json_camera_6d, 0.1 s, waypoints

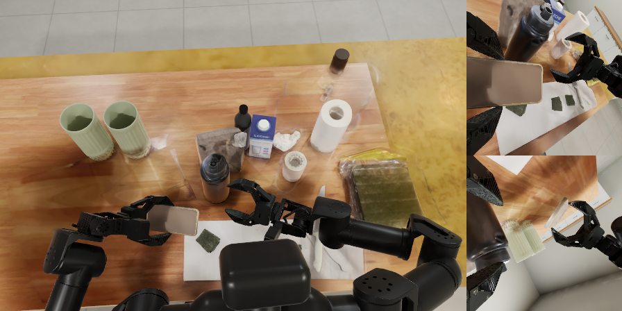R -38 122 1089, -93 -26 26, 7 -82 -57, 95. L -178 191 1070, 67 9 74, -9 100 -4, 80. Camera 1235, 0 -43 -90
{"right": {"position": [-0.038, 0.122, 1.089], "rotation": [-0.354, 0.509, -0.784, 0.070, -0.822, -0.565], "gripper": 0.095}, "left": {"position": [-0.178, 0.191, 1.070], "rotation": [0.738, 0.044, -0.674, -0.091, 0.995, -0.035], "gripper": 0.080}}

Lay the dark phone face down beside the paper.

{"right": {"position": [0.022, 0.072, 1.123], "rotation": [-0.450, 0.146, -0.881, 0.286, -0.911, -0.297], "gripper": 0.095}, "left": {"position": [-0.178, 0.191, 1.070], "rotation": [0.742, 0.055, -0.668, -0.099, 0.995, -0.028], "gripper": 0.066}}
